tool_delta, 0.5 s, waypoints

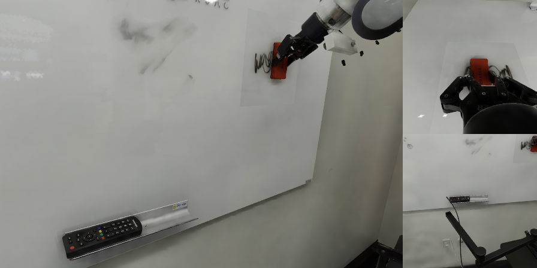R 252 -50 831, -45 66 60, -80 0 -60, 52. Camera 574, 1 23 97, 100 -5 0

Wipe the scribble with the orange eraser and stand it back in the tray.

R491614511500497500460
